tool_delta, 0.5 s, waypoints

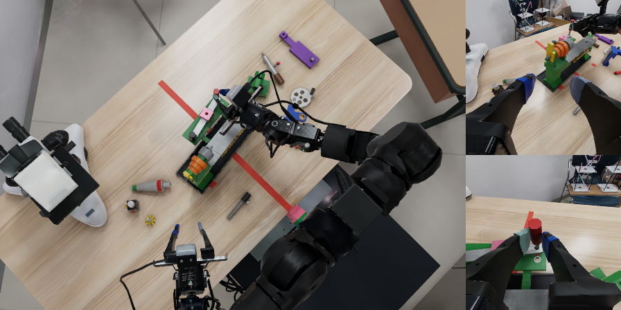R -38 1258 462, -74 34 59, 62 0 78, 15. L -104 1181 110, -8 24 97, 100 0 9, 44. Camera 1402, 0 97 23, 100 0 0

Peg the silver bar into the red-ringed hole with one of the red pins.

R498500501500498501485 L500500500500500500501
